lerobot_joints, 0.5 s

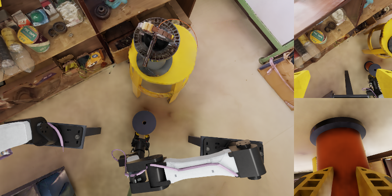R joints 108 200 119 -26 42 -53, 10 16 96, 71 0 -71, 14 98 15, 33. L joints 13 78 97 -84 6 10, 273 355 785, 43 0 -90, 2 -100 1, 94. Camera 57 -12 1041, 18 2 -98, 9 -100 0
{"right_j1.pos": 108.1, "right_j2.pos": 200.2, "right_j3.pos": 119.0, "right_j4.pos": -25.8, "right_j5.pos": 42.4, "right_j6.pos": -53.5, "right_grip.pos": 34, "left_j1.pos": 12.9, "left_j2.pos": 78.0, "left_j3.pos": 96.9, "left_j4.pos": -84.2, "left_j5.pos": 5.8, "left_j6.pos": 10.5, "left_grip.pos": 100}

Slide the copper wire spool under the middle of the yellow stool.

{"right_j1.pos": 104.2, "right_j2.pos": 201.0, "right_j3.pos": 118.5, "right_j4.pos": -29.6, "right_j5.pos": 47.8, "right_j6.pos": -53.8, "right_grip.pos": 35, "left_j1.pos": 12.9, "left_j2.pos": 78.0, "left_j3.pos": 96.9, "left_j4.pos": -84.2, "left_j5.pos": 5.8, "left_j6.pos": 10.5, "left_grip.pos": 100}
